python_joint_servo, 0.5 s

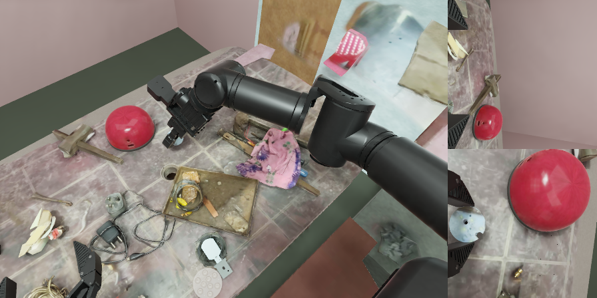R joints -76 -18 66 -43 -89 58 -26, 684 -151 41, 43 7 -90, 17 -98 1, 51. L joints 6 8 14 -156 13 70 -11, 481 235 235, 95 -15 -27, -15 -99 1, 108. Camera 181 73 752, 43 -36 -83, -64 -77 0
right.servo_j([-1.319, -0.306, 1.152, -0.744, -1.550, 1.020, -0.454])
right.gripper.move(0.051)
left.servo_j([0.112, 0.132, 0.245, -2.723, 0.225, 1.214, -0.185])
left.gripper.move(0.108)

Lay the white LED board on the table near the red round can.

right.servo_j([-1.306, -0.276, 1.177, -0.697, -1.516, 0.983, -0.408])
right.gripper.move(0.028)
